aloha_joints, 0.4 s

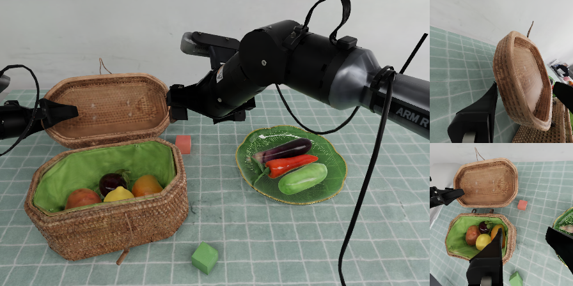R joints 40 115 -108 1 46 24, 424 57 209, 48 44 -76, 34 -89 -30, 78. L joints 26 120 -81 -84 58 83, 513 348 137, 71 -58 -40, -34 -78 53, 93. Camera 16 33 517, 74 -2 -68, -2 -100 1
[0.462, 2.097, -1.413, -1.458, 1.018, 1.444, 0.94, 0.692, 2.008, -1.878, 0.026, 0.800, 0.424, 0.79]

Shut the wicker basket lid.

[0.465, 1.922, -1.327, -1.472, 1.072, 1.718, 0.95, 0.606, 1.921, -1.686, -0.148, 0.612, 0.523, 0.79]
